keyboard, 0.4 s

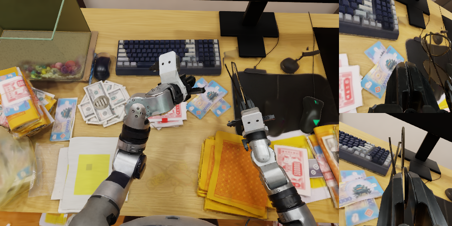R 214 566 281, -12 6 99, 92 -36 14, 6. L 63 531 319, 52 55 66, 81 -55 -18, 0. Camera 701, 0 92 38, 100 0 0

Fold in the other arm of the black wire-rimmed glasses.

R> d17 f4 w1 k3 e1 l1 x6
